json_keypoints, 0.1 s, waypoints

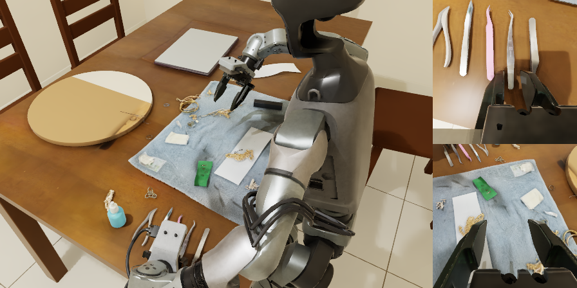R 265 -97 118, 19 71 -67, 96 -27 -1, 53. L 156 291 1, 14 -66 -74, -97 -22 1, 21. Camera -87 554 661, 37 -63 -68, -87 -50 0
{"right": {"points": [242.1, -182.4, 198.6, 230.0, -86.7, 118.4, 300.4, -106.6, 117.4]}, "left": {"points": [138.8, 369.8, 89.6, 136.1, 286.3, 1.1, 175.6, 295.4, 0.7]}}

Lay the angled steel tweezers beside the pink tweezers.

{"right": {"points": [241.9, -182.9, 198.9, 229.6, -87.4, 118.3, 300.5, -107.2, 117.6]}, "left": {"points": [140.1, 368.8, 93.0, 137.7, 285.5, 4.3, 177.2, 294.8, 3.9]}}
